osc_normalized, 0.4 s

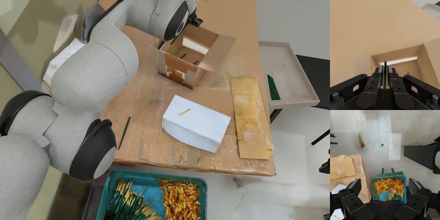R 336 -308 322, 0 -1 -100, -100 -1 0, 85. L 899 59 222, 57 -9 -82, -46 -86 -22, 8. Camera 162 -22 816, 50 12 -86, 23 -97 0

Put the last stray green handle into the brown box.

[0.000, 0.000, 0.000, 0.000, 0.000, 0.000, -1.00, -0.065, -0.064, -0.570, 0.008, 0.028, 0.019, 1.00]
